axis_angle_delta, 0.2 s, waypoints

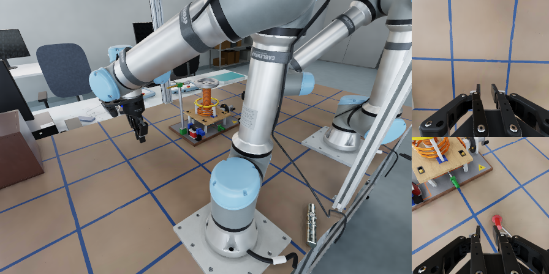R 251 0 112, 33 -27 -91, -52 -85 7, 29. L 437 433 158, 0 0 -100, 100 4 0, 27. Camera -235 641 579, 66 -52 -54, -63 -78 -1

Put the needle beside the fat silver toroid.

right position: -2.9 -2.5 -0.7; rotation: -0.22 0.53 -0.82 7.0; gripper: 2.8
left position: 0.0 0.0 -0.1; rotation: -1.00 -0.06 -0.03 0.6; gripper: 2.7
